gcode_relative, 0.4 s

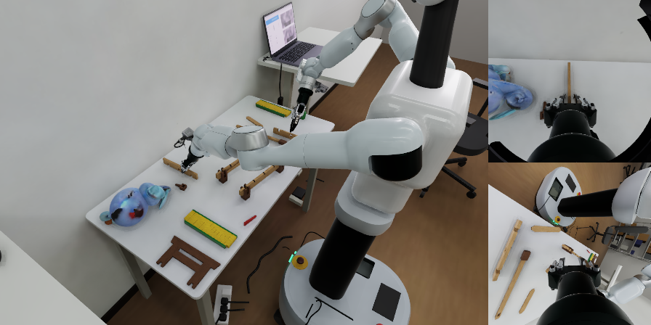R 425 -241 165, -7 72 -69, -44 60 67, 47. L 768 123 23, 50 0 -87, 0 -100 1, 27. Camera -2 800 962, 41 -62 -67, -84 -55 0

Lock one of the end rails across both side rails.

T1 G91 G1 X0.0 Y0.0 Z0.0 A0.0 B0.0 C0.0 S48.2
T2 G91 G1 X-0.2 Y-0.6 Z0.4 A0.3 B0.0 C0.5 S0.0
